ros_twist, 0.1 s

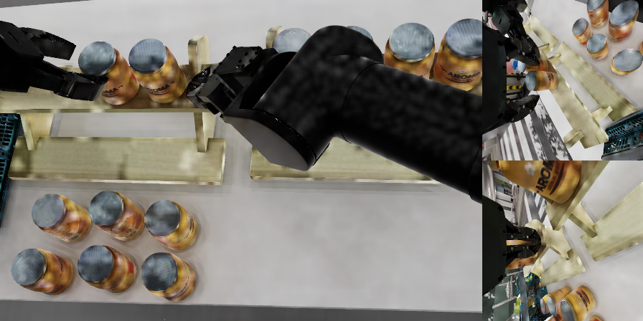R 551 20 153, 43 57 -70, -80 60 0, 0. L 555 171 219, 35 -35 -87, 70 71 0, 77. Camera 158 -192 853, 35 19 -92, 4 -98 -19

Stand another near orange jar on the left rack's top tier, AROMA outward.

right_twist: {linear: {x: 0.000, y: 0.000, z: 0.000}, angular: {x: 0.00, y: 0.00, z: 0.00}}
right_gripper: {position: 0.000}
left_twist: {linear: {x: -0.124, y: -0.013, z: 0.008}, angular: {x: -0.04, y: -0.02, z: 0.25}}
left_gripper: {position: 0.079}
